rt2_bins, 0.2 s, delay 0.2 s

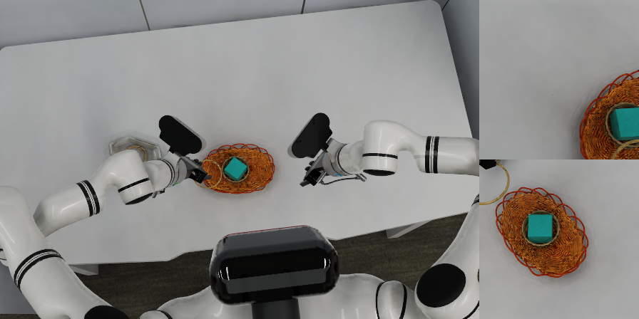R 310 -146 163, 20 20 -96, 72 -69 1, 8. L 357 107 134, 30 -30 -91, -69 -72 1, 3. Camera 17 49 1366, 27 -3 -96, -12 -99 0

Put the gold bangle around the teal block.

0 128 128 128 128 128 128 225 129 124 124 130 127 129 255
